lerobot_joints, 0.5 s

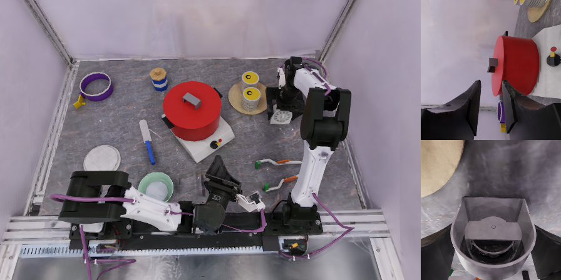R joints -5 124 93 -51 0 -2, 414 -338 34, 15 1 -99, -5 -100 -2, 87. L joints -93 106 49 53 -70 78, 145 -77 199, 91 -40 -2, -9 -14 -99, 29. Camera -150 -31 903, 47 -2 -88, -2 -100 1
{"right_j1.pos": -5.1, "right_j2.pos": 124.2, "right_j3.pos": 93.3, "right_j4.pos": -50.9, "right_j5.pos": -0.4, "right_j6.pos": -1.6, "right_grip.pos": 100, "left_j1.pos": -93.2, "left_j2.pos": 106.4, "left_j3.pos": 49.2, "left_j4.pos": 53.5, "left_j5.pos": -70.0, "left_j6.pos": 77.8, "left_grip.pos": 34}

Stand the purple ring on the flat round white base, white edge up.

{"right_j1.pos": -5.1, "right_j2.pos": 123.6, "right_j3.pos": 94.0, "right_j4.pos": -51.6, "right_j5.pos": -0.4, "right_j6.pos": -1.6, "right_grip.pos": 100, "left_j1.pos": -91.9, "left_j2.pos": 103.7, "left_j3.pos": 47.4, "left_j4.pos": 49.9, "left_j5.pos": -68.6, "left_j6.pos": 74.1, "left_grip.pos": 35}
